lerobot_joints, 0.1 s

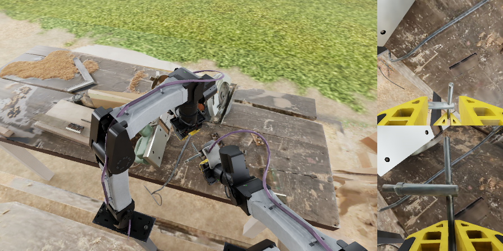R joints 39 66 31 -3 -9 -7, 242 1 133, 50 62 -61, 78 -63 0, 6. L joints -27 103 102 -88 -3 -79, 297 87 204, 4 4 -100, 78 -62 1, 28. Camera -107 -44 777, 60 19 -78, 30 -95 0
{"right_j1.pos": 39.0, "right_j2.pos": 66.3, "right_j3.pos": 30.7, "right_j4.pos": -2.5, "right_j5.pos": -9.4, "right_j6.pos": -7.3, "right_grip.pos": 6, "left_j1.pos": -27.1, "left_j2.pos": 103.0, "left_j3.pos": 101.8, "left_j4.pos": -87.8, "left_j5.pos": -3.0, "left_j6.pos": -78.9, "left_grip.pos": 30}

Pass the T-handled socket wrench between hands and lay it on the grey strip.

{"right_j1.pos": 39.0, "right_j2.pos": 66.3, "right_j3.pos": 30.7, "right_j4.pos": -2.5, "right_j5.pos": -9.4, "right_j6.pos": -7.3, "right_grip.pos": 0, "left_j1.pos": -28.8, "left_j2.pos": 105.9, "left_j3.pos": 105.0, "left_j4.pos": -89.1, "left_j5.pos": -3.6, "left_j6.pos": -80.3, "left_grip.pos": 30}
